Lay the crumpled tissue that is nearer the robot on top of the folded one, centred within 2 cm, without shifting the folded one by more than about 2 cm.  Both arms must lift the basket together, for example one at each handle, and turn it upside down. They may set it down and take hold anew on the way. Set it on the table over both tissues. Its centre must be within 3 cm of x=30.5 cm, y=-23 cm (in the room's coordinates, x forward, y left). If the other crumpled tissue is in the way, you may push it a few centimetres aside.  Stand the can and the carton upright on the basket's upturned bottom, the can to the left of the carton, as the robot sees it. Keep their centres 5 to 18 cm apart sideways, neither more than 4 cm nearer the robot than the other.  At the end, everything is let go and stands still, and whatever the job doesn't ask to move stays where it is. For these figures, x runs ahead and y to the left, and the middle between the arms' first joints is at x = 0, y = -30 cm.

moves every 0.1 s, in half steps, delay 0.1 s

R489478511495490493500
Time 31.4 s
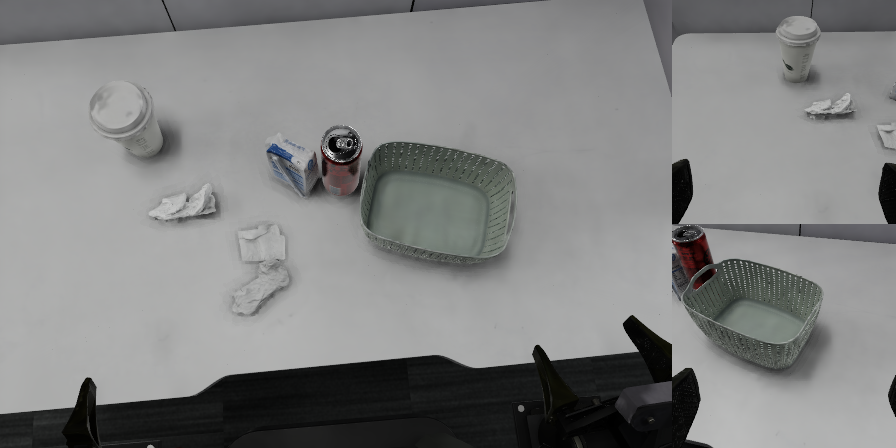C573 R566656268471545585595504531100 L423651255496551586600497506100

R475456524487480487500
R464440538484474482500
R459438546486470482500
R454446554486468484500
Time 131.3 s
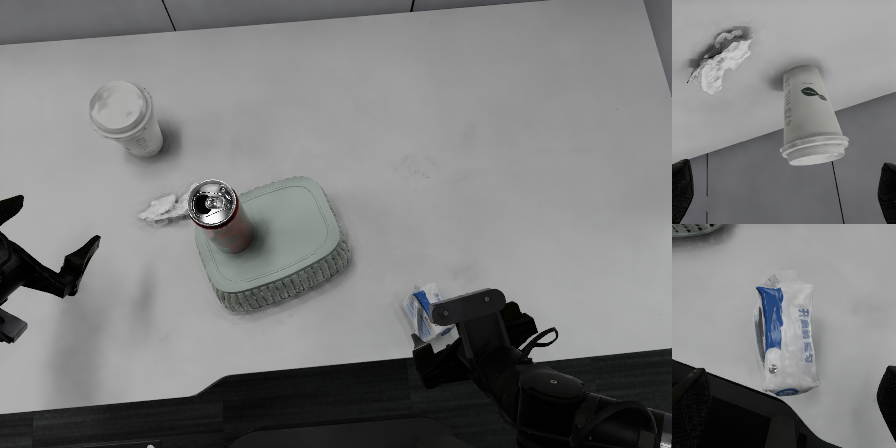C573 R535687275477587543590503543088 L411673303524563573410486542099

R483552524
R486550523
R488542519
R488536515
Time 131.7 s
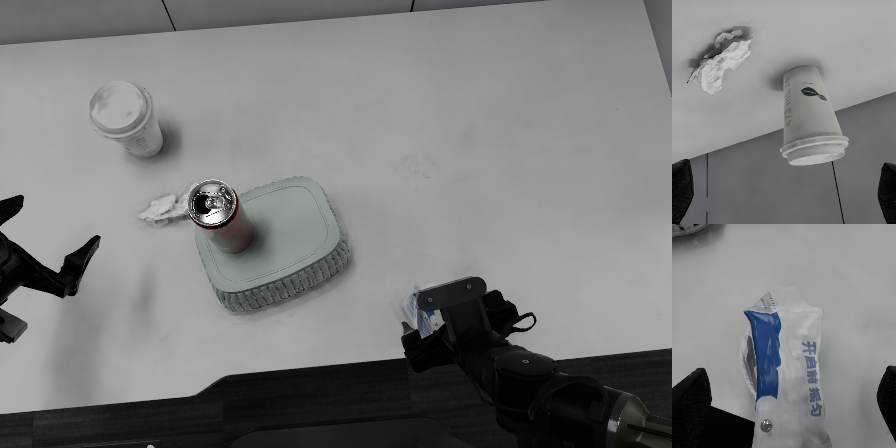C573 R533695279477588543590502544088 L411673303524563573410486542099

R493524507498500498460
R496514502498502498460
R500508500498502498460
R500506498498500500460
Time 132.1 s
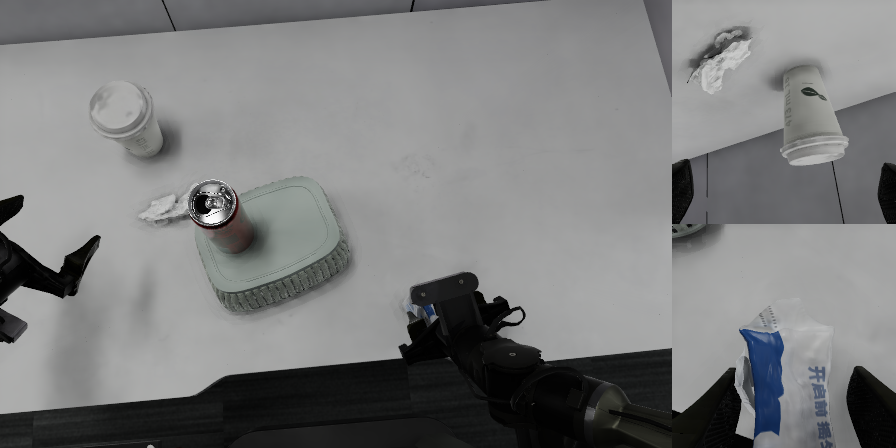C573 R532697280478588543590502543040 L411673303524563573410486542099

R500506498498500498460
R500506498498500498464
R500504498498500500464
R500504498498500500464
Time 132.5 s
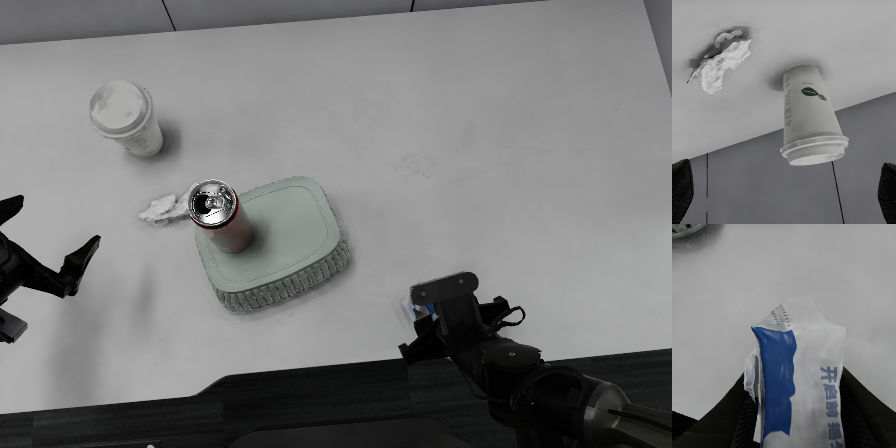C573 R532697280478588543590502543037 L411673303524563573410486542099

R498484500
R498464504
R491442507500500498490
R489428509502498500490
R483420512502496500490
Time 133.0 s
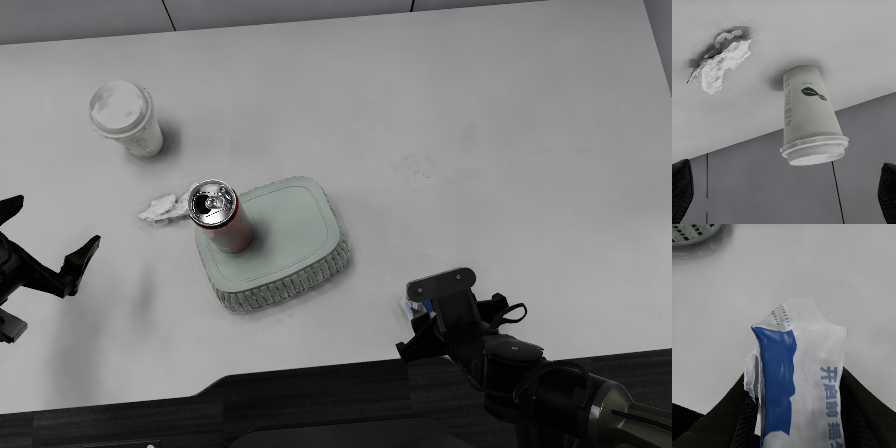C573 R530691281478588542590502544037 L411673303524563573410486542099

R476416514500494500490
R472414517500492502490
R472416517500492502490
R470418519500490502490
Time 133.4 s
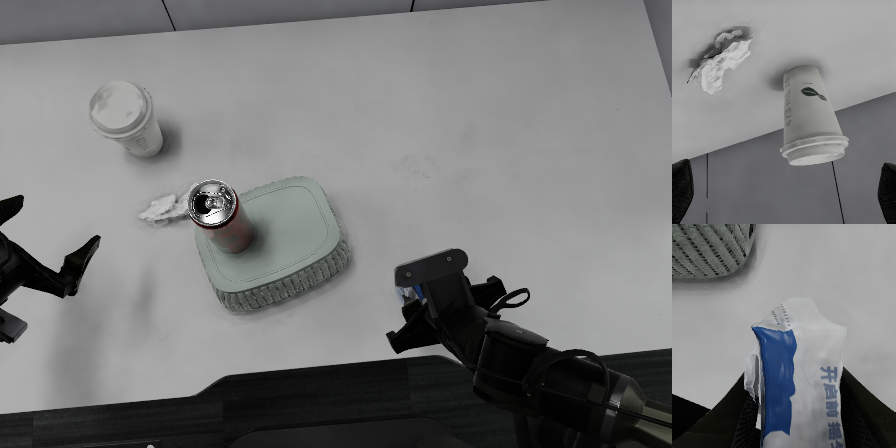C573 R525679283477588541588501548037 L411673303524563573410486542099

R466422521500490502490
R455436525500486500490
R449450529498484498490
R440466534498482500490
